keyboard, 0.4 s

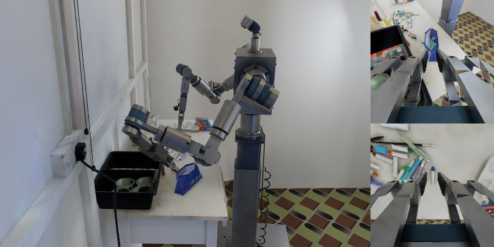R -36 800 2095, -13 99 0, 1 0 100, 27. L -64 705 1415, 36 68 64, 87 -1 -48, 19. Camera 880, 0 34 94, 100 0 0

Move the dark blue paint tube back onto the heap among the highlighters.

R> a1 f39 w1 z2
